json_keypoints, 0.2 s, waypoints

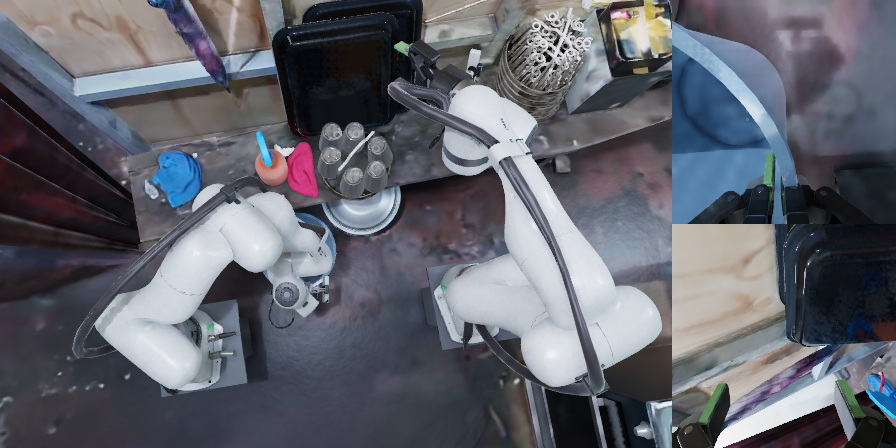R 506 -236 936, 74 57 -35, -43 1 -90, 85. L 98 98 248, 11 -2 -99, -98 14 -11, 4. Camera 1 -20 1999, 16 -3 -99, -16 -99 0
{"right": {"points": [417.4, -305.0, 978.4, 529.0, -236.5, 983.9, 483.5, -235.9, 888.8]}, "left": {"points": [85.3, 99.9, 367.0, 86.5, 99.3, 246.4, 110.4, 96.0, 249.1]}}

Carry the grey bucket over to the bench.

{"right": {"points": [417.5, -304.9, 978.3, 529.1, -236.3, 983.8, 483.5, -235.8, 888.5]}, "left": {"points": [136.3, 150.8, 369.2, 138.3, 151.5, 248.8, 158.2, 152.5, 250.8]}}
